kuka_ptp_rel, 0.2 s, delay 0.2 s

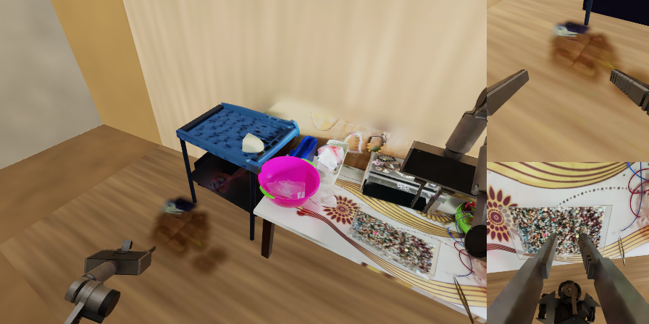R joints 166 -76 -75 -54 -15 130 12, 585 -469 149, -1 0 -100, -62 -78 1, 25. L joints -80 -89 104 -101 17 44 -20, 602 392 -106, 75 1 -66, 0 -100 -2, 92. Torso joints 89. Base. Camera 140 -1 641, 79 3 -61, 3 -100 -1

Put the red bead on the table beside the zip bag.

R: PTP_REL {A1 -4.68, A2 -2.11, A3 1.28, A4 5.54, A5 0.57, A6 -10.10, A7 3.43}
R: GRIP(24.3)
